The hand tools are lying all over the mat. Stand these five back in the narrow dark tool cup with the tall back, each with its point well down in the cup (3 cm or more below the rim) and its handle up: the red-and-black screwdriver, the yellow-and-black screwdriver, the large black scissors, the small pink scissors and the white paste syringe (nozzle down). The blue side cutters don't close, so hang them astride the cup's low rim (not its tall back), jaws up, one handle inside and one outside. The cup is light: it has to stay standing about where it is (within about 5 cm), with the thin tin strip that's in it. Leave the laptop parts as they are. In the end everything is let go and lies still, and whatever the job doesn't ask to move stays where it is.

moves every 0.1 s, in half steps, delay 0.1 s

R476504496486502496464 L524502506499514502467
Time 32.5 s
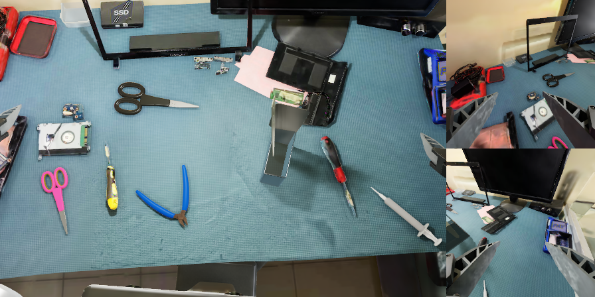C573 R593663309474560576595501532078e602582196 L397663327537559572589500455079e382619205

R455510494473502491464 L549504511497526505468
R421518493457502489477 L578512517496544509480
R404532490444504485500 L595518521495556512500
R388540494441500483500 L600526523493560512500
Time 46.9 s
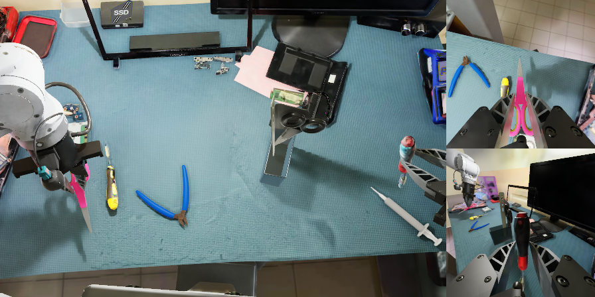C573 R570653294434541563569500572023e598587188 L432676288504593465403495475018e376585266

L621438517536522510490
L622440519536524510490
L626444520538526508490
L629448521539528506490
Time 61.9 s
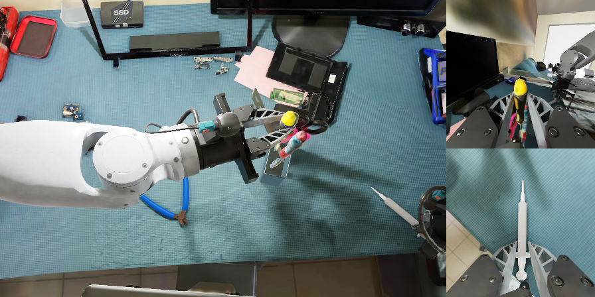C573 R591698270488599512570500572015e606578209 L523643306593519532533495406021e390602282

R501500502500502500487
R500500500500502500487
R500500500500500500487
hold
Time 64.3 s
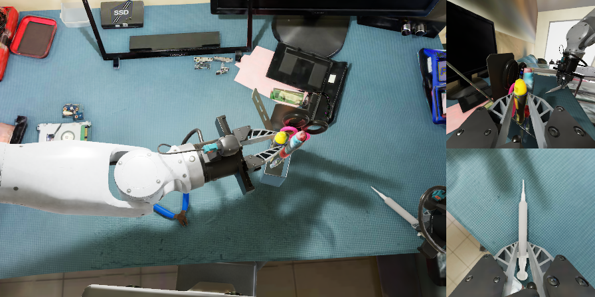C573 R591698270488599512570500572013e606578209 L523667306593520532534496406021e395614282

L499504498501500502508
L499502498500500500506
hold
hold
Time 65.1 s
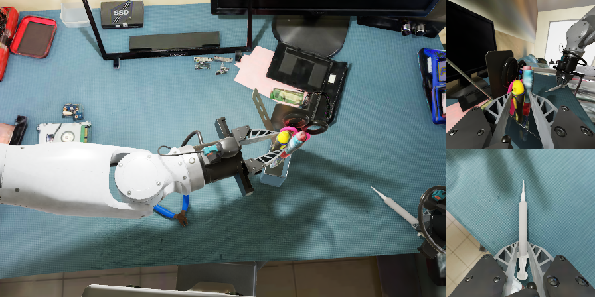C573 R591697270488599512569500572013e605577208 L523668305593520532534497406029e394614281

R513446523527468486490 L411472488502514506533
R512448534538454479490 L391462496501528510533
R500452537541448476490 L382454532503532512521e426426430
R487454535541450478490 L388456544506534513500e450446441
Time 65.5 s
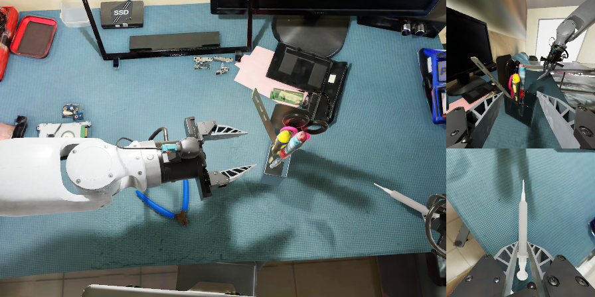C573 R593688276494595531546476586013e603571203 L506663301596524517518497402060e382604273

R475456536541452478490 L399470575508532512500
R471458535541452476490 L408482586506534513500
R460458536541452476490 L430508576505526511500
R456458535543454475490 L452528557506516507500
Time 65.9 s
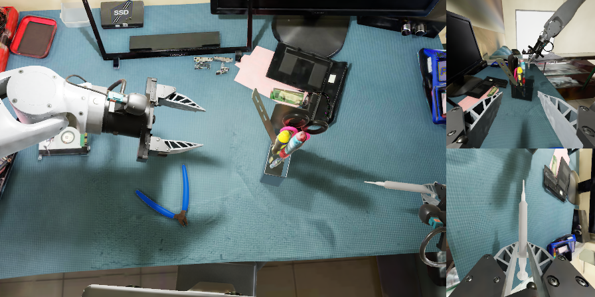C573 R588679285494582557506444582013e600567199 L486659311594532492492499400062e378597270

R448456536543454475490 L478524525501508504500
R443456533542454473490 L493510510
R438454530544456473490
R433454527544456473490
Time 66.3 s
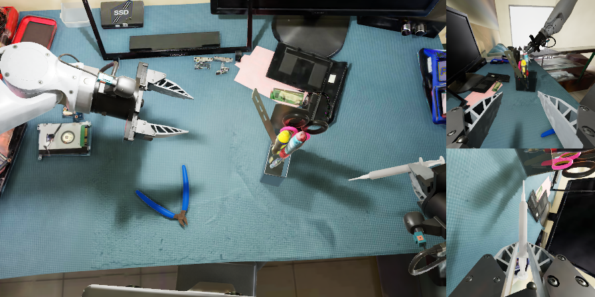C573 R578669293485562577468423555013e600566199 L482662317593534487487500401062e381597274

R427454523544456471490
R423452522543458469490
R418454517543458467490
R415454516543458467490
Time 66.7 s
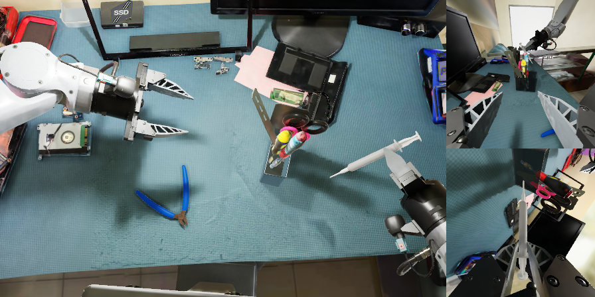C573 R564659298471540587437423514013e602569202 L482662317593534487487500401062e381597274

R413458510541458468490
R410458507540458466490
R409462503540458464490
R407464502540458464490
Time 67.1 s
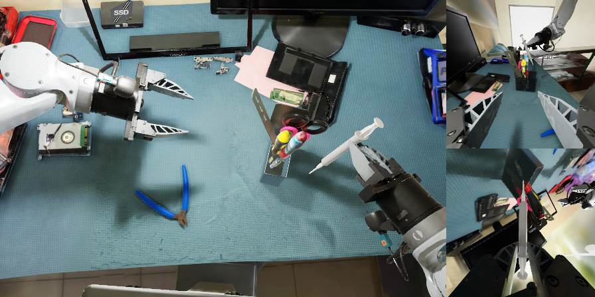C573 R546651300452525584421445472013e604573206 L482662317593534487487500401062e381597274

R406472498537458462490
R403476496537456462490
R416484499528466473490
R430490503518480484490
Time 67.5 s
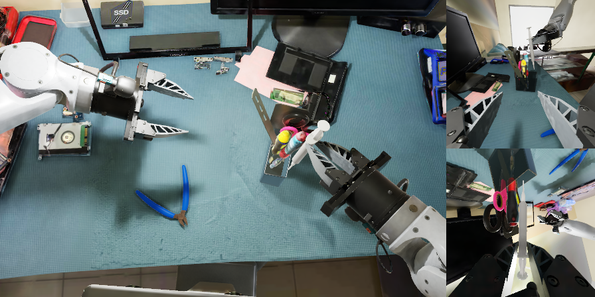C573 R528647299435521573424478438013e606577209 L482662317593534487487500401062e381597274

R457494504509490493490
R480492502
R496494501
R498496501
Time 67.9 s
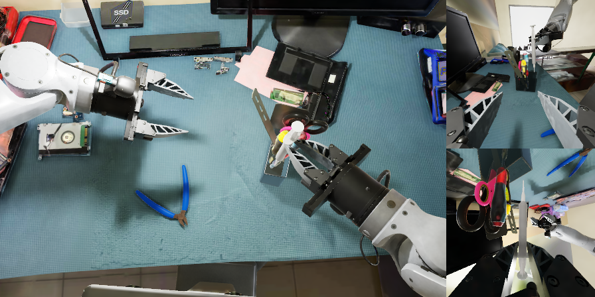C573 R521647299431521569428485433013e607581212 L482662317593534487487500401062e381597274

R498496501
R498496501
R498496501
R498496501
R498508501501502498490
R498520501499504496490
R494544500498510494490
R491560498497514490490
R484570494495514491490
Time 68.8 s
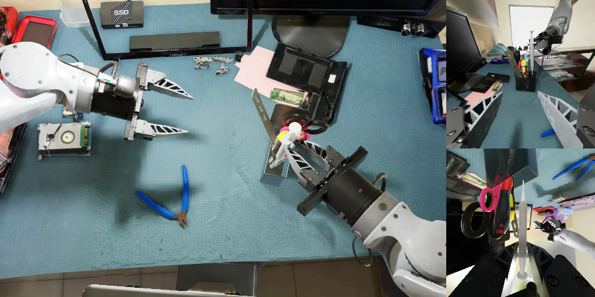C573 R521652300436523573423490437013e607585215 L482662317593534487487500401062e381597274

R484574494497514490490
R488570495496508495490
R490562495
R498544499
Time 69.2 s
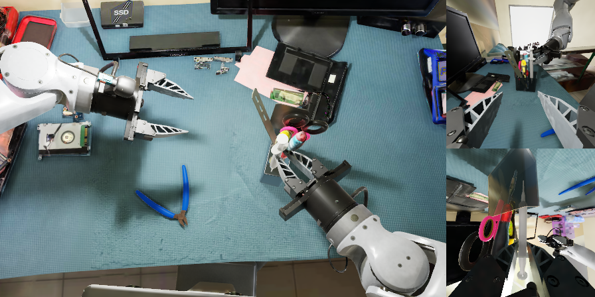C573 R520665300443527578418494443013e607594222 L482662317593534487487500401062e381597274

R497532497
R499516498
R499508498
hold
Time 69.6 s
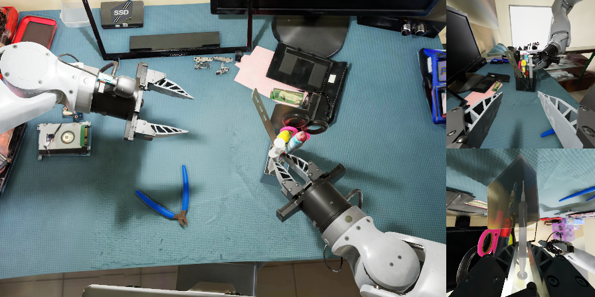C573 R519670300443528578418493443013e607598224 L482662317593534487487500401062e381597274

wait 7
R500500500500500500514
R500500500500500500509
R500500500500500500507
hold
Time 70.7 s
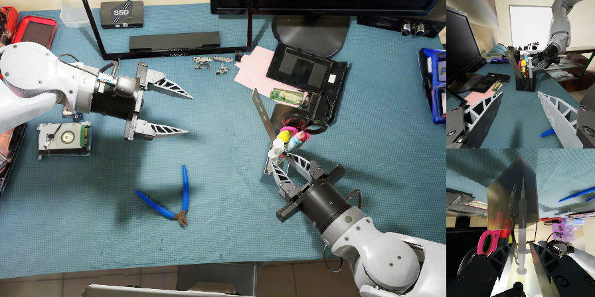C573 R519670300443528578418493443022e607598224 L482662317593534487487500401062e381597274

hold
hold
R516494475
R531490449
R496504428477486509500
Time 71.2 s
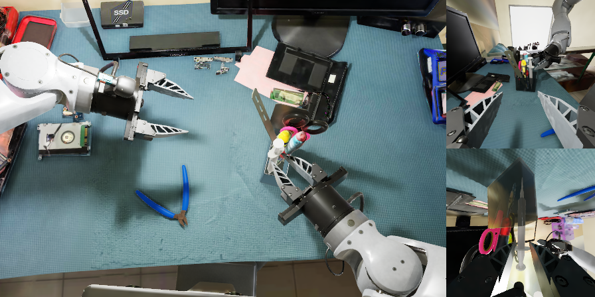C573 R521669297443527578419493442022e607597223 L482662317593534487487500401062e381597274

R451516423457474518500
R425516442449466519515
R418520461448460515515
R412516483453460497509
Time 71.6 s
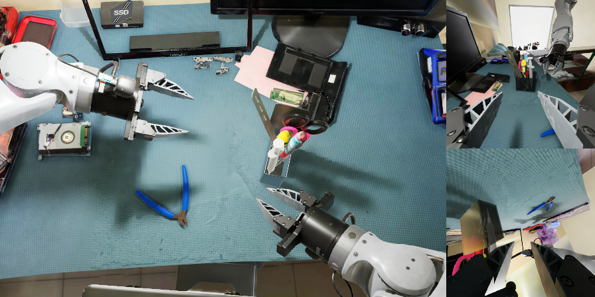C573 R511674282426542553433464435032e607593221 L482662317593534487487500401062e381597274

R408522491455460482500
R408512499463470467500
R414510504472478454500
R420502502477486448500
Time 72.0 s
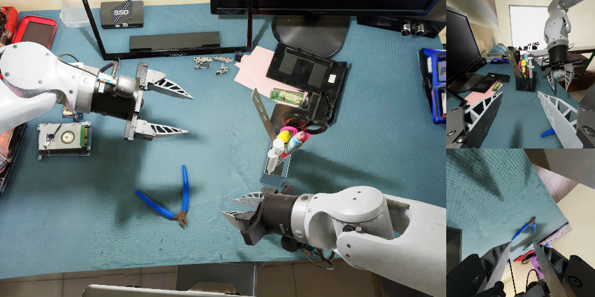C573 R496682278430569518437453438036e603604236 L482662317593534487487500401062e381597274

R424502503480490445500
R432504501481496441500e368574664
R434504502480500437500e334550670
R434504496479504433500e308516667
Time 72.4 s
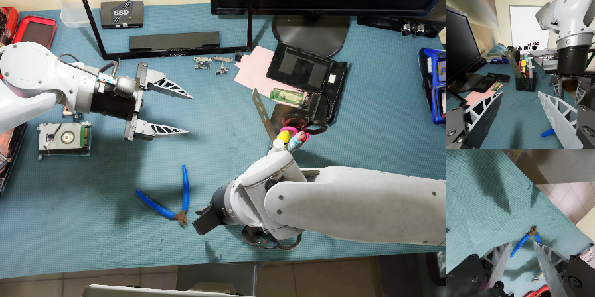C573 R487685278462592503422470445036e586617262 L482662317593534487487500401062e381597274

R436504493479508433500e290484647
R440502492488504451500
R450504493495504466500
R470502490496502485500e433478527
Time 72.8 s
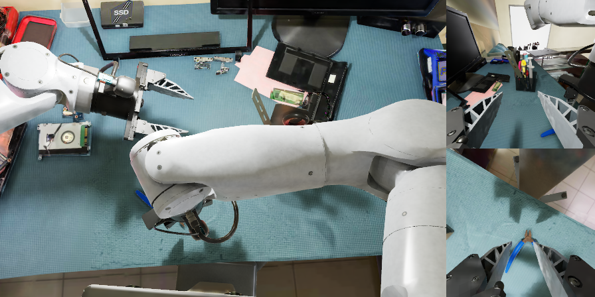C573 R478687275502599490412497453036e555617285 L482662317593534487487500401062e381597274

R485500500e475478515
R500498508
R499498504
hold
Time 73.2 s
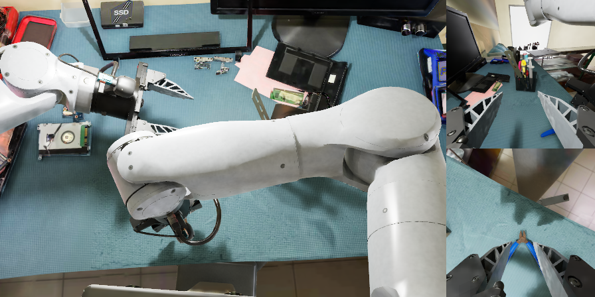C573 R475688275506599489411500454036e547615288 L482662317593534487487500401062e381597274

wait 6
R501522498
R500544494
R504550491e490486507
R502544491e485472515
R505526505
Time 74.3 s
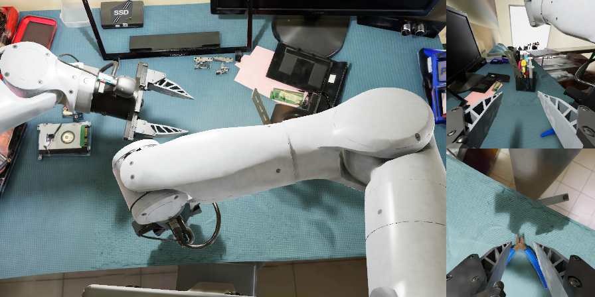C573 R474695273505599488411499454036e546615288 L482662317593534487487500401062e381597274

R503518503
R500508500502500499463e492482509
R501504498500500500463e494482508
R501498504502498499477
